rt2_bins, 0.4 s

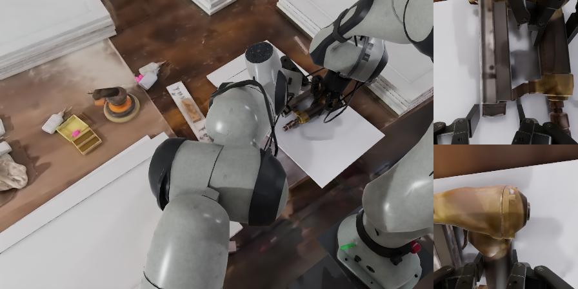R 395 -471 35, 2 21 -98, -100 2 -2, 36. L 471 -372 23, -1 -37 -93, -100 5 -1, 52. Camera 17 175 962, 42 -27 -87, -55 -84 0

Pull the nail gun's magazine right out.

0 128 128 128 128 128 128 255 129 128 128 128 129 128 219
